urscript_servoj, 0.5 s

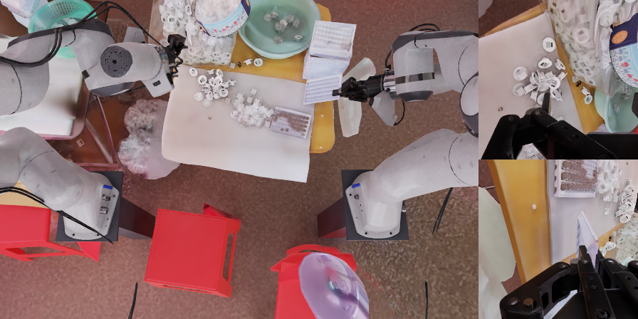R joints 31 -13 -37 -169 75 136 -62, 312 -350 105, 16 76 -63, 13 61 78, 8. L joints -42 -22 4 -161 40 170 41, 360 151 238, 50 -27 -82, 73 -39 57, 86. Camera -246 -28 1251, 28 0 -96, -1 -100 0
servoj([0.5434, -0.2279, -0.6540, -2.9573, 1.3069, 2.3704, -1.0881]) # right
rq_move(231) # right
servoj([-0.7390, -0.3860, 0.0662, -2.8053, 0.7024, 2.9587, 0.7121]) # left
rq_move(4) # left

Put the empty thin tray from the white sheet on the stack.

servoj([0.5279, -0.2502, -0.6737, -2.9657, 1.2832, 2.3427, -1.0854]) # right
rq_move(254) # right
